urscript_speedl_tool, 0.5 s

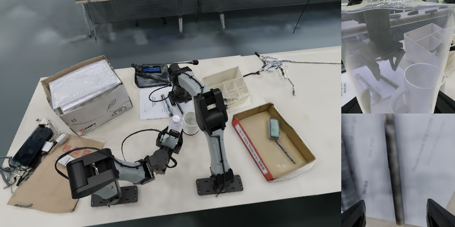R 25 894 565, -3 100 6, 94 1 34, 62. L 0 783 359, 35 7 93, 93 9 -36, 58. Camera 942, -2 87 49, 100 2 0

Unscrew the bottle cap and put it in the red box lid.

speedl(in_tool([-0.073, -0.022, -0.117, 0.17, 0.03, 0.65]), a=5) # right
rq_move(94) # right
speedl(in_tool([-0.012, -0.057, 0.011, -0.25, -0.02, 0.37]), a=5) # left
rq_move(210) # left
